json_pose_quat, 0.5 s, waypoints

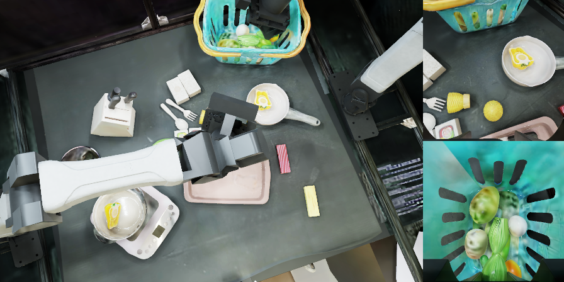R 252 -299 86, 10 31 -94, 93 -36 -2, 32. L 16 -88 73, 52 -41 -75, -62 -79 0, 60. Camera -116 -4 723, 21 -8 -97, -34 -94 0
{"right": {"position": [0.252, -0.299, 0.086], "rotation": [0.102, -0.814, -0.557, -0.132], "gripper": 0.032}, "left": {"position": [0.016, -0.088, 0.073], "rotation": [0.116, 0.885, -0.305, 0.332], "gripper": 0.060}}

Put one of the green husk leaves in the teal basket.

{"right": {"position": [0.254, -0.299, 0.069], "rotation": [0.096, -0.807, -0.565, -0.143], "gripper": 0.022}, "left": {"rotation": [0.115, 0.885, -0.305, 0.333], "gripper": 0.059}}
